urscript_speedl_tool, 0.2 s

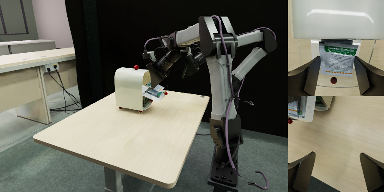R 228 261 1043, -85 53 -7, 9 27 96, 87. L 52 270 911, -63 74 24, 35 -1 94, 66. Camera 419, 0 34 94, 100 0 0

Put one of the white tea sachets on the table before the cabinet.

speedl(in_tool([-0.034, -0.135, 0.025, 0.58, 0.17, 1.22]), a=5) # right
rq_move(0) # right
speedl(in_tool([0.059, 0.000, -0.115, -0.02, 0.02, -0.05]), a=5) # left
rq_move(68) # left
